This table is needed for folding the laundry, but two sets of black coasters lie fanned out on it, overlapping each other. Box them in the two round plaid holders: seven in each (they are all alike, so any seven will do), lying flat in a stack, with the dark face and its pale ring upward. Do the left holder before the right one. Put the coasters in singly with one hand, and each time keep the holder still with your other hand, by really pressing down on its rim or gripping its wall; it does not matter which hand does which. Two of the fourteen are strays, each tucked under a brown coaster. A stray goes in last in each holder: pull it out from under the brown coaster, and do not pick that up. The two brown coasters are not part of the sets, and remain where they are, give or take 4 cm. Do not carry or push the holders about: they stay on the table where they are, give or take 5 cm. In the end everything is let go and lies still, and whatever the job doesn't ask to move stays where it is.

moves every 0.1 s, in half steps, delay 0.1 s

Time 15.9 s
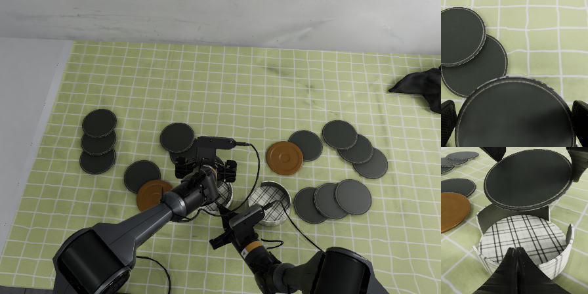C564 R503721311450537579585502552000 L495712338503582556600501494096

R517564473483496481500 L521490485508504498500
R517566473483494481500 L512490495506502498500
R517566473483494481500 L510490497506502498500
R517566473483496481500 L510490497506502500500
R519566473483496481500 L512492495506502500500
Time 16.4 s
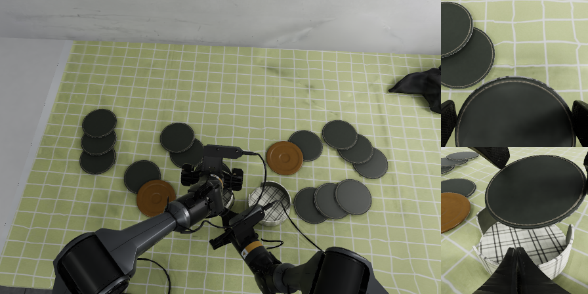C564 R503721311450536579585502552000 L498712334505581558600500492096

R517566473481494481500 L512492495
R517566473481494481500 L510492495
R519566473481496481500 L508492500
R516566471481494481500 L504490504
R517566473481494481500 L502490508
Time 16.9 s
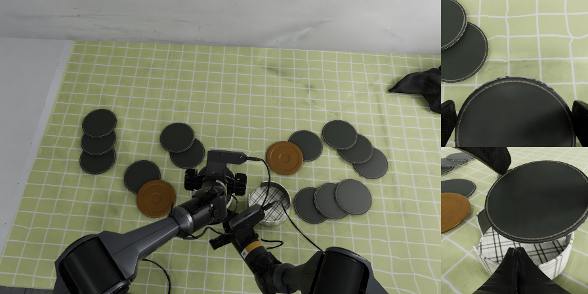C564 R503721311450536579585502552000 L500712331505581559600500491096

R519566473481496481500 L500490508
R517566473481494481500 L502490508
R517566473481494481500 L502490508
R519568473481496481500 L503490510
R516568471481494481500 L501490510
R516568471481494481500 L501490510
R519568473481496481500 L501490510
R517568473481494481500 L501490510
R519568473481494481500 L503490510
R519568473481494481500 L502490508
R516568471481494481500 L502492506
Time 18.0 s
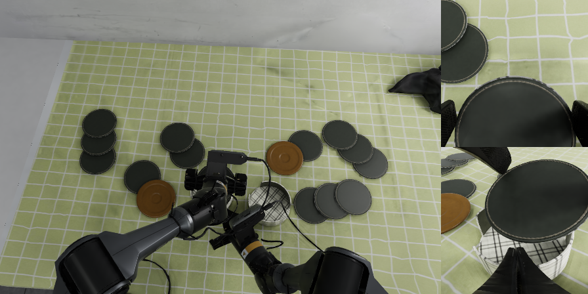C564 R503721311450536579585502552000 L500712331505580559600501491096

R516568471481494481500 L502492506
R516568471481494481500 L502494506
R516568471481494481500 L502494506
R516568471481494479500 L502494506
R516568471481494479500 L502494506
R517568473481494479500 L502494506
R519568473481496479500 L502494504
R518570471481496479500 L502494504
R518570471481494481500 L502494504
R519568473481494481500 L502494504
R519568473481496479500 L502494504
R517568473481494479500 L502496504
R516570471481494479500 L504496504
R518570471481496479500 L504496504
R518570471481496479500 L496508502
R519570473481496479500 L490520501
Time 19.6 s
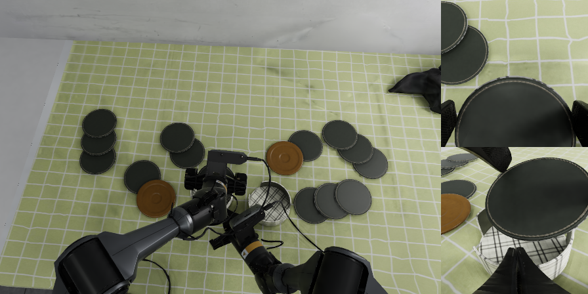C564 R503721311450536579585503552000 L500712332505580560600501491096

R518570471481494481500 L490520501
R518570471481494481500 L492522498
R519570473481496479500 L494522496
R517568473481496479500 L492524494
R518570471481494479500 L494520496
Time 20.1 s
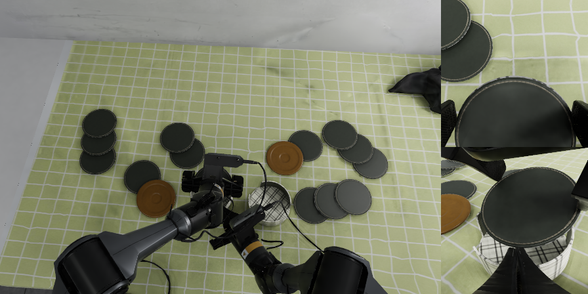C564 R503721311450535579585503553000 L498715331505580560600501491096

R518570471481496479500 L498518494
R519570473481496479500 L498518492
R519570473481496479500 L497518488
R518570471481494479500 L497520488
R518570471481496479500 L501516488498500500500
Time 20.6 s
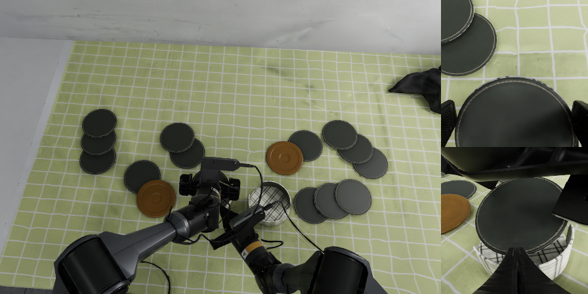C564 R503721311450535579585503552000 L497717330504579561600501492096

R519570473481496479500 L504512492
R519570473481496479500 L504508494
R518570471481494479500 L502508496
R518570471481496479500 L502508496
R519570473481496479500 L504508496
R518570471481496479500 L504508498
R518570471481496479500 L504508498
R518570471481496479500 L504508498
R516570471481494479500 L502508498
R516570471481494479500 L502508498
R518570471481494479500 L502508498
R518570471481496479500 L502508498
R519570473481496479500 L502508498
R519570473481496479500 L502508498
R518570471481496479500 L502508498
R518570471481496479500 L502508498
R518570471481494479500 L502508498
R518570471481494479500 L502508498
R519570473481496479500 L502508498
R519570473481496479500 L502508498
R518570471481496479500 L502508498
R518570471481496479500 L502508498
R518570471481496479500 L502508498
R518570471479494479500 L502506498
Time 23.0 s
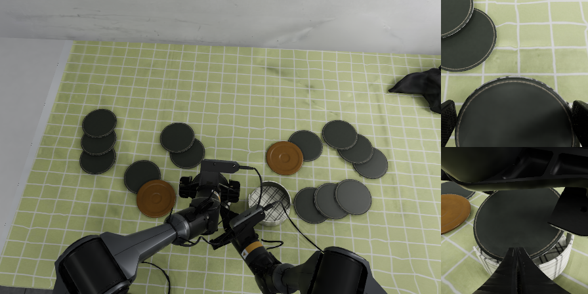C564 R503721311450535579585503552000 L496719329504580560600501492096

R516570471481494479500 L500504498
R518570471481496479500
R518570471481496479500
R518570471479496479500 L500502498498500502514
R518570471479494479500
R518570471479494479500
R519570473479496479500
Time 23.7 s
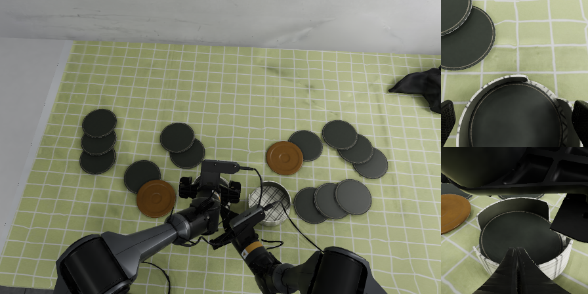C564 R503721311450535579585503552000 L497719329504580560600501492099

R518570471481494479500
R518570471481494479500
R518570471479496479500 L493484518498500500500
R519570473481496479500 L484468535494498500500
R518570471481494479500 L465468564488496501500
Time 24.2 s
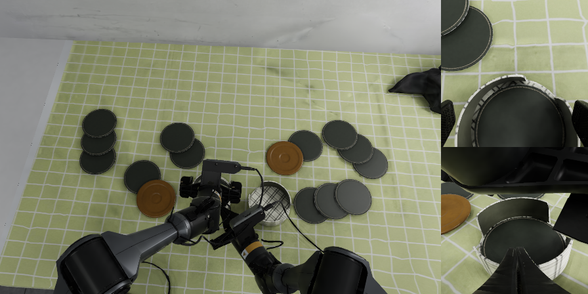C564 R503721311450535579585503552000 L497718330505581559600501490099

R518570471481494479500 L451474585482494501500
R519570473481496479500 L439490598478492501500
R519570473481496479500 L436506602476494501500
R518570471481494479500 L436514604474494501500
R518570471481496479500 L438516606474494501500
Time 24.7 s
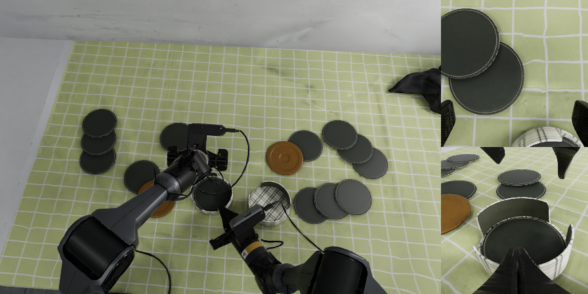C564 R503721311450535579585503552000 L488715346502587549600501495099

R519570473481496479500 L440518604472494500500
R519570473481494479500 L439522600470494500500
R518570471479494479500 L445528585468496500500
R518570471479496479500 L452532573468496500500
R518570471481494479500 L465528548472498500500
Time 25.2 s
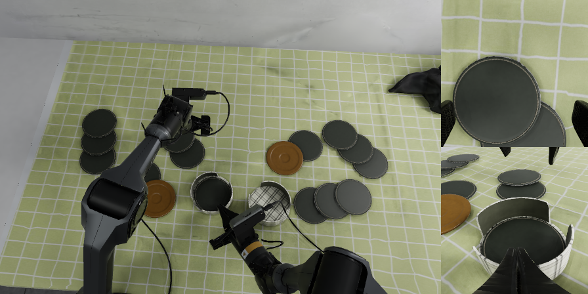C564 R503721311450535579585503552000 L477720369500595531600500500099

R518572471481494479500 L476524531476498499500
R519570473481496479500 L485512513486498499495
R519570473481496479500 L492502504494498498495
R518570471481494479500 L494496500498500500495
R518570471481494479500 L496494502
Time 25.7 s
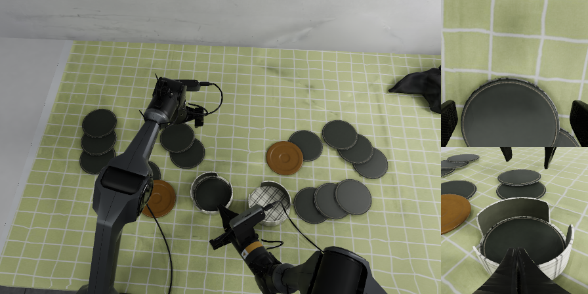C564 R503721311450535579585503552000 L472725375499599516600500501095

R518570471481496479500 L496494502
R519570473481496479500 L494496502
R519570473481494479500 L494496502
R518572471479494479500 L494496500
R518570471481496479500 L494494500500498500506
R518570471481494479500 L494496500500498500506
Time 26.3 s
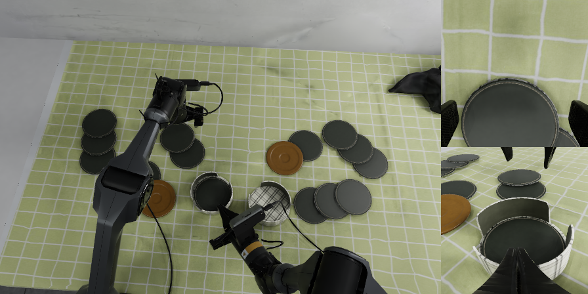C564 R503721311450535579585503552000 L472725375499599516600500501093

R518570471481494479500 L494494502
R518572471481496479500 L496494502
R519570473481496479500 L494496502
R518570471481494479500 L494496502
R518572471479494479500 L494496502
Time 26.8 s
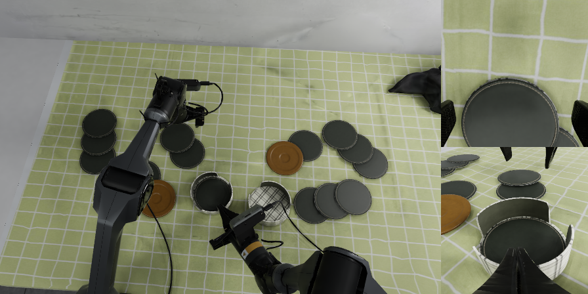C564 R503721311450535579585503552000 L472725376499599516600501501098

R518570471479496479500 L494496502
R519570473481496479500 L494496502
R518572471481494479500 L494496502
R518570471479494479500 L496496500
R518570471479496479500 L496496500
R518570471481494479500 L498496500
R518570471481494479500 L498496500
R519570473479496479500
R517570473481496479500
R518570471481494479500
R518570471479494479500
R518570471479496479500
R519570473481494479500
R518570471479494479500 L496516508500500498500
R518570471479496479500 L495530514498500496500
R516570471481494479500 L495532514
R518570471479494479500 L498536508
R518570471479496479500 L502534502498500498500
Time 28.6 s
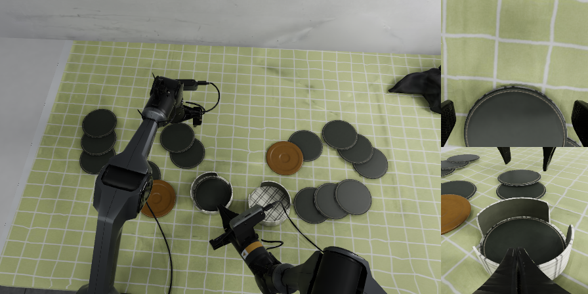C564 R503721311450535579585503552000 L471728377500599515600500502098

R519570473479494479500 L504526498
R519570473481494479500 L504524494
R518570471479496479500 L503520488498502498500
R516570469479494479500 L505510486
R518570471479494479500 L505504488
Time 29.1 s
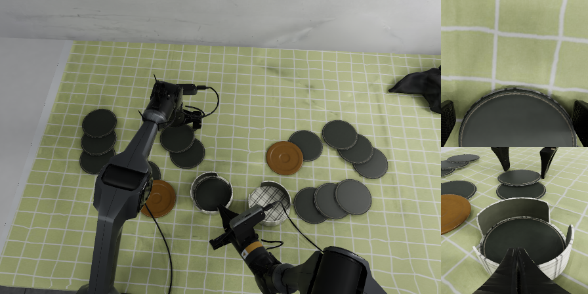C564 R503721311450535579585503552000 L470732376500599513600499502098

R519570473479496479500 L505504486
R518570471479494479500 L507502486
R518570471479494479500 L507504486
R518570471479496479500 L507502490
R516570471481494479500 L508502494500500500495
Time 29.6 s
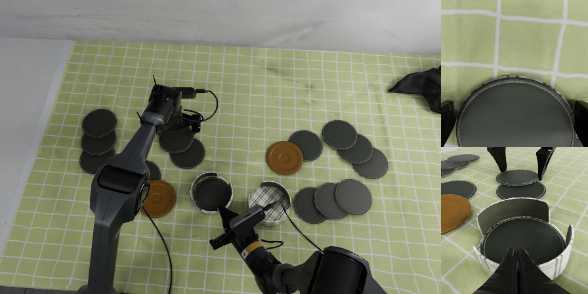C564 R503721311450535579585503552000 L470732373501599513600499502098

R518570471481494479500 L508502498500500500495
R519570473479496479500 L508502498500500500490
R519570473479494479500 L506502498500500500495
R518570471481494479500 L506502498500500500495
R518570471479494479500 L506502498500500500495
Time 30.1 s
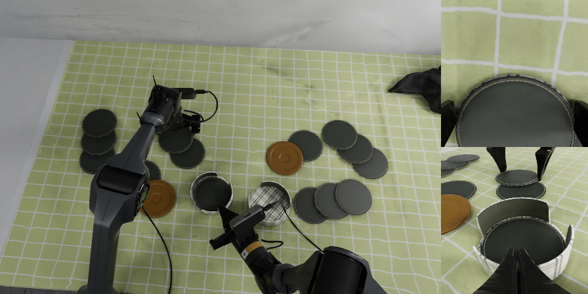C564 R503721311450535579585503552000 L470732372501599513600499502097

R516570471479494479500 L508502498500500500505
R516570471481494479500 L506502498
R516570471479494479500 L506502498
R518570471479494479500 L504502498
R518570471479494479500 L504502500
R516570471479494479500 L504502500
R516570471479494479500 L504502500
R516570471479494479500 L504502498
R516570471479494479500 L504502498
R516570469479494479500 L504502500
R516570469479494479500 L504502500
R516570471479494479500 L504502500
R519570473479494479500 L504502500
R518570471479494479500 L504502500
R516570469479494479500 L504502500
R516570469479494479500
R516570471479494479500
R518570471479494479500
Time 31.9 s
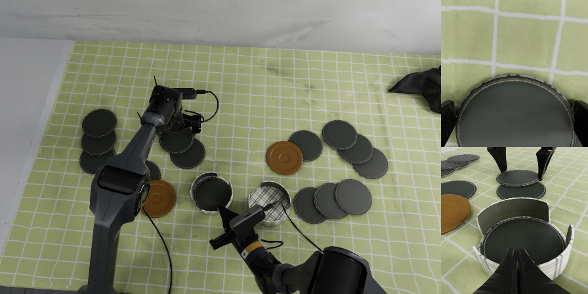C564 R503721311450535579585503552000 L470732372501599513600499502097

R518570471479494479500
R516570471479494479500
R516568471479494479500
R516568471479494479500 L496492500
R516570471479494479500 L496482500
R516570471479494479500 L498464498508500500500
R516568471479494479500 L502448496516502499500
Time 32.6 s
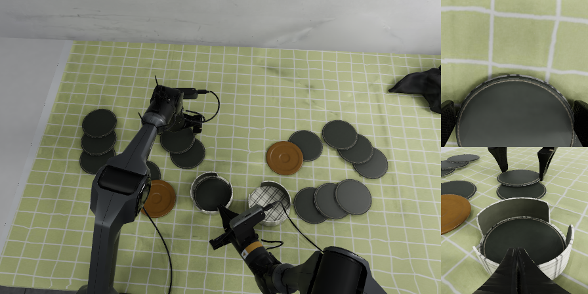C564 R503721311450535579585503552000 L471731372501599513600499502097

R516568471479494479500 L509424485528504500500
R516568471479494479500 L517408481538504500500
R516570471479494479500 L528416468540506500500
R516570471479494479500 L536430458536506500500
R516568471479494479500 L539444450532506500500
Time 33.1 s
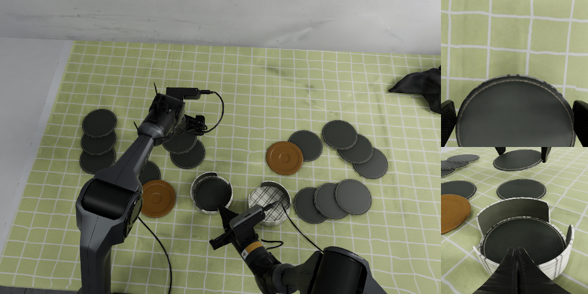C564 R503721311450535579585503552000 L474718367501595531600499499097

R516568471479494479500 L543462444526504499500
R516568471479494479500 L545474439522504499500
R516568471479494479500 L549482437518504499500
R516568471479494479500 L532486458512504499500
R516568471479494479500 L532486456512504499500
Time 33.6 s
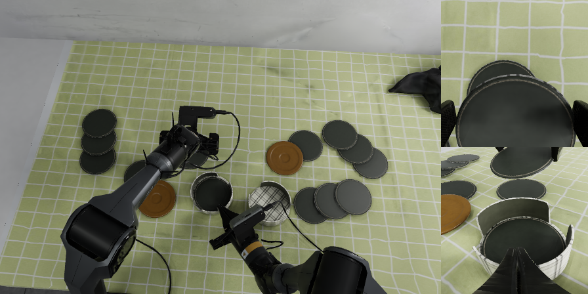C564 R503721311450535579585503552000 L484713354502590544600500495097

R516568471479494479500 L535488450512504499500
R516568471479494479500 L543490438514504497500
R516568471479494479500 L534490458512504497500
R516568471479494479500 L534494456510502497500
R516568471479494479500 L535496452510502499500
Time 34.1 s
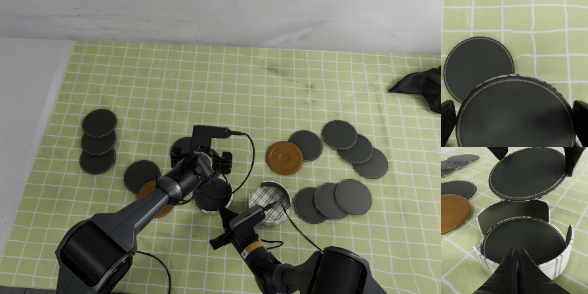C564 R503721311450535579585503552000 L492713343504587549600500492097

R516568471479494479500 L530496456508502500500
R516568471479494479500 L526500465508502498500
R516568471479494479500 L520504469506502498500
R516568471479494479500 L511512475
R516568471479494479500 L505516480
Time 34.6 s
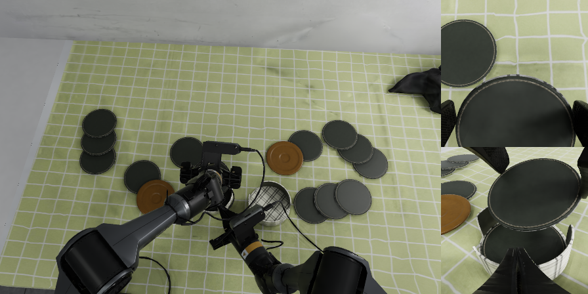C564 R503721311450535579585503552000 L498714334504585553600501491097

R516568471479494479500 L499510490
R516568471479494479500 L497508490
R516568471479494479500 L497510488
R516568471479494479500 L499510488
R516568471479494479500 L500504492
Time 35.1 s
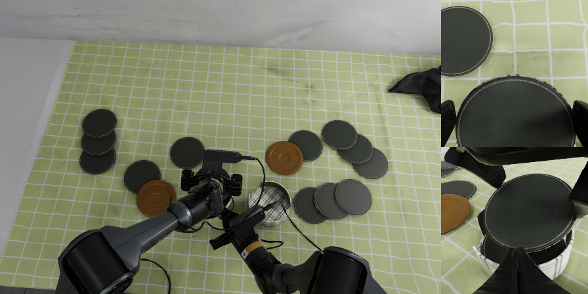C564 R503721311450535579585503552000 L498718331504585553600500491097

R516568471479494479500 L500502492
R516568471479494479500 L497504490
R516568471479494479500 L497506486
R516568471479494479500 L497504486
R516568471479494479500 L498500492
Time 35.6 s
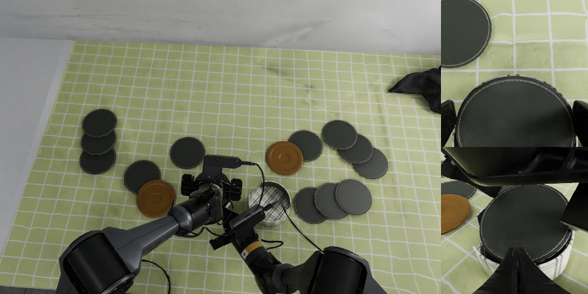C564 R503721311450535579585503552000 L498720329504585553600501491097

R516568471479494479500 L498496498
R516568471479494479500 L498494500
R516568471479494479500 L498494500
R516568471479494479500 L498494500
R516568471479494479500 L498496500
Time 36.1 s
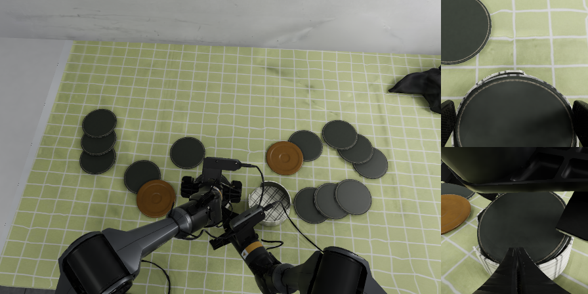C564 R503721311450535579585503552000 L498720328504584553600500491097

R516568471479494479500
R516568471479494479500
R516568471479494479500
R516568471479494479500 L500498500500500500514
R516568471479494479500
R516568471479494479500
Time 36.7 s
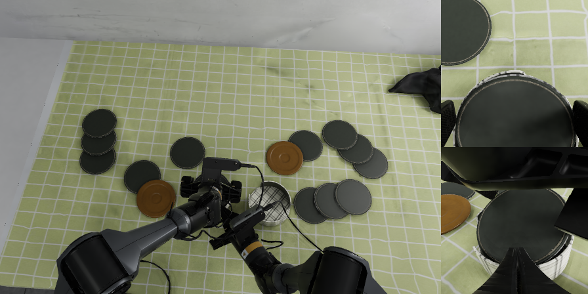C564 R503721311450535579585503552000 L497720328505584554600500491098

R516568471479494479500
R516568471479494479500
R516568471479494479500
R516568471479494479500 L489486521496502502500
R516568471479494479500 L480470541490502503500
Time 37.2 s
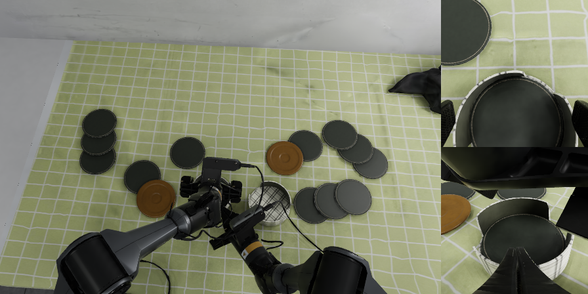C564 R503721311450535579585503552000 L498719328505584554600500490099

R516568471479494479500 L464474576480506503500
R516568471479494479500 L449488599472506504500
R516566471479494479500 L442516611464510506500
R516566471479494479500 L440538611460512506500
R516568471479494479500 L447550599458512506500
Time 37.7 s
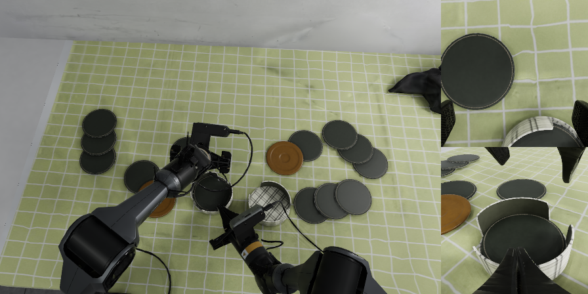C564 R503721311450535579585503552000 L490716347506591541599500487099

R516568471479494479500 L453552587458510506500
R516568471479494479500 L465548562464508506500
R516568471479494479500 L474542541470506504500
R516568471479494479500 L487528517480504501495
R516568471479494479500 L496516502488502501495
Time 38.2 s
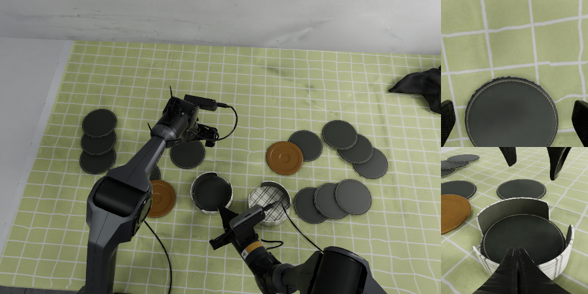C564 R503721311450535579585503552000 L481724363503598518598501481098

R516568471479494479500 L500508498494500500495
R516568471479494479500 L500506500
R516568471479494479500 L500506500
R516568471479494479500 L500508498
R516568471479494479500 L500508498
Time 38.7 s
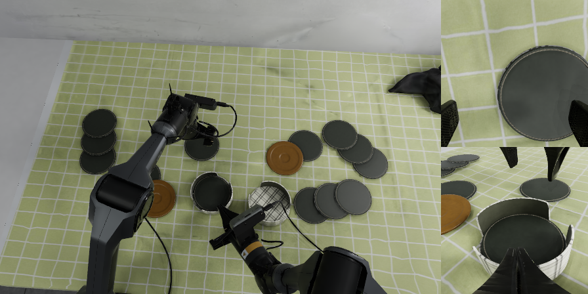C564 R503721311450535579585503552000 L481725363503599516598500480093

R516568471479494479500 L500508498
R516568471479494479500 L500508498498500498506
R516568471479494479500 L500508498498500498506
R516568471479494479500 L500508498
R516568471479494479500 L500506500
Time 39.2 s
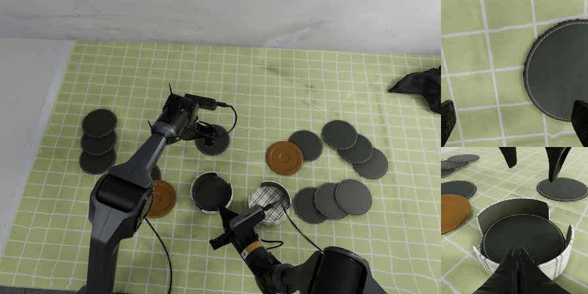C564 R503721311450535579585503552000 L481725363503599516598500480098

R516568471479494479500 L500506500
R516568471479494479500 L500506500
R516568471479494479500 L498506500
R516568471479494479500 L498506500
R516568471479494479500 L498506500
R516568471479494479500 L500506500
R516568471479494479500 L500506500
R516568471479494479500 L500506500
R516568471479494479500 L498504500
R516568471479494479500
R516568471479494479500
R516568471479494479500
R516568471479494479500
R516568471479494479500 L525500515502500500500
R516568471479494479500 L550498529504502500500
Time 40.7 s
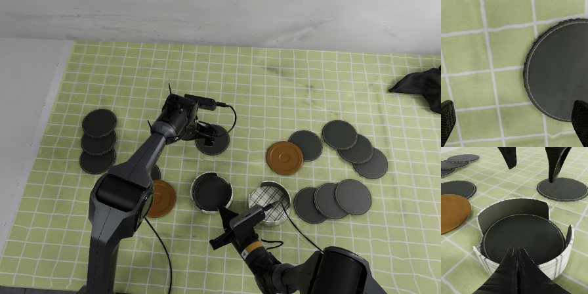C564 R503721311450535579585503552000 L481726364504599515598499481098

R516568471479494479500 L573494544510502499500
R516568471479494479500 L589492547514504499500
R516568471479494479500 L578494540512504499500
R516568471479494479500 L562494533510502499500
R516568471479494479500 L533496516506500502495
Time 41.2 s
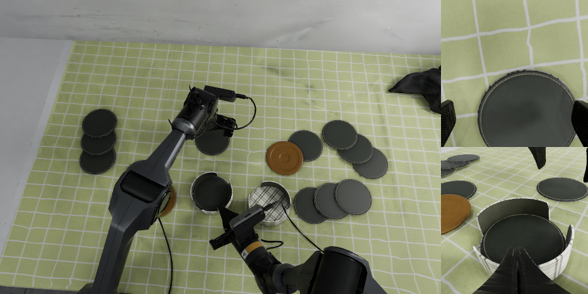C564 R503721311450535579585503552000 L496726373507597522597498478098

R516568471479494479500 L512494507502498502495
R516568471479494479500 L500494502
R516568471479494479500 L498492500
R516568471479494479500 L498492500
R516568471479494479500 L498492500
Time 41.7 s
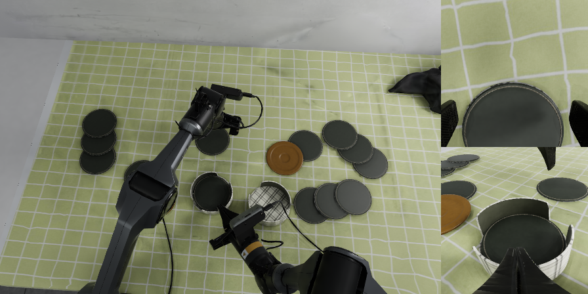C564 R503721311450535579585503552000 L499727374507597523597498477094

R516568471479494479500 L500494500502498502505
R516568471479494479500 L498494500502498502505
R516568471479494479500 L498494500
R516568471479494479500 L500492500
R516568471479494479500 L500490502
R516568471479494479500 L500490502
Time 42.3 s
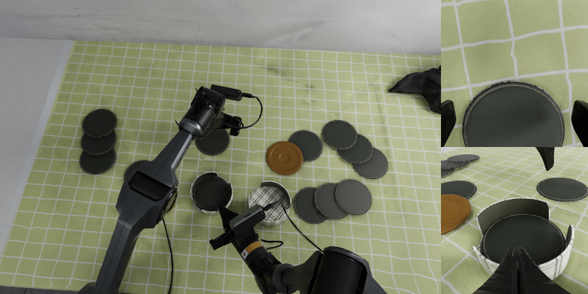C564 R503721311450535579585503552000 L499727374507597523597499478098

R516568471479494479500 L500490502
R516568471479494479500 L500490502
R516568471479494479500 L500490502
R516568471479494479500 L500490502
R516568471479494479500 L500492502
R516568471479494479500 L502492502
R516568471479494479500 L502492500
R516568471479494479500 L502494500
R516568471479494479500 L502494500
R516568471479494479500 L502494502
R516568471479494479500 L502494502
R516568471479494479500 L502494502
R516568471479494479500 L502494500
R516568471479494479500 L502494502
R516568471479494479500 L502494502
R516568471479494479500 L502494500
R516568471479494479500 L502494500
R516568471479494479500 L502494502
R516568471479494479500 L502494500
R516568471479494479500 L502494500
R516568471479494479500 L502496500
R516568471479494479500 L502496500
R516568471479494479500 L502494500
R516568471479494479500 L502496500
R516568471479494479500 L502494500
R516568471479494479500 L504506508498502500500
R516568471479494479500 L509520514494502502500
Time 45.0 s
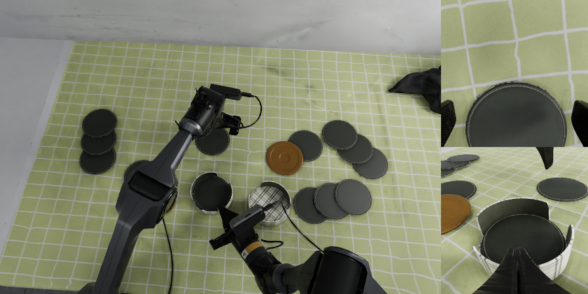C564 R503721311450535579585503552000 L498726374506597524598500479098

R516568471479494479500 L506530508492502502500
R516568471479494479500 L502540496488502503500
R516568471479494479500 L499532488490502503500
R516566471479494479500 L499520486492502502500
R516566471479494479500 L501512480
